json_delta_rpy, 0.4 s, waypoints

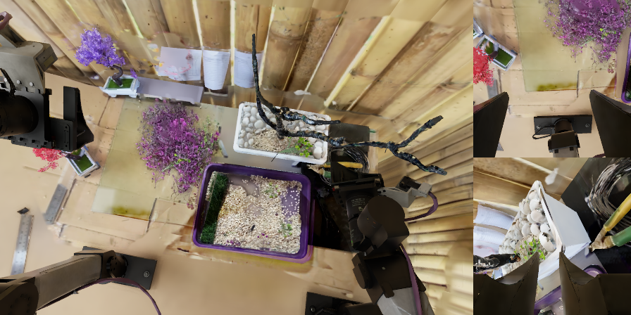R 341 -208 161, 92 3 -38, -32 -51 -80, 21. L 271 351 320, 50 -1 -87, 0 -100 1, 87. Camera 150 1 763, 28 6 -96, 18 -98 -1

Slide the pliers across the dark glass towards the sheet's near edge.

{"right": {"position": {"x": -8.0, "y": -11.7, "z": -20.0}, "rotation": {"roll": -10.5, "pitch": -2.9, "yaw": 24.9}, "grip": 0.25}, "left": {"position": {"x": 0.0, "y": 0.0, "z": 0.1}}}
